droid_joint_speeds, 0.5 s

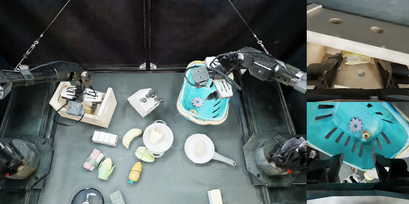R joints -50 -10 27 17 60 -72, 226 -208 164, 1 32 -95, -96 -26 -10, 61. L joints 48 13 28 -2 67 144, 213 270 29, -26 17 -95, -11 -98 -15, 62. Camera -160 -5 850, 44 -2 -90, -1 -100 1

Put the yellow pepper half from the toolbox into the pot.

[-0.23, 0.04, 0.03, 0.10, 0.02, -0.14, 0.01, 0.00, 0.00, 0.00, 0.00, 0.00, 0.00, 0.00]
